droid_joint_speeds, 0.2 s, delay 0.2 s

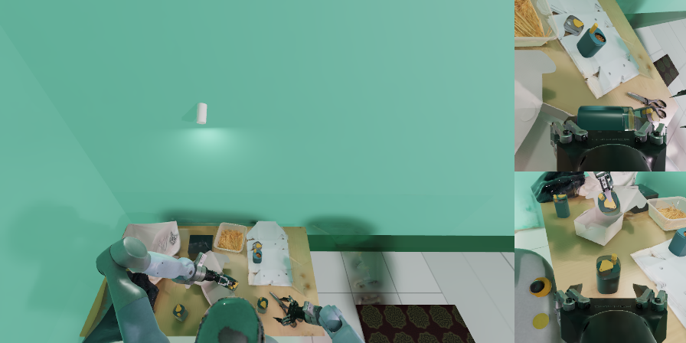R joints -89 36 24 110 15 -6 -41, 282 -166 114, 28 71 -65, 93 -38 0, 85. L joints 135 58 -50 -97 -127 -1 23, 407 74 134, 8 -67 -74, -51 -66 55, 86. Camera -43 -38 1427, 70 -2 -72, -1 -100 2

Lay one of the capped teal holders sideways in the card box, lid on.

[0.00, 0.00, 0.00, 0.00, 0.00, 0.00, 0.00, 0.17, -0.20, 0.32, 0.11, -0.20, 0.25, -0.01, -0.53, 0.55]
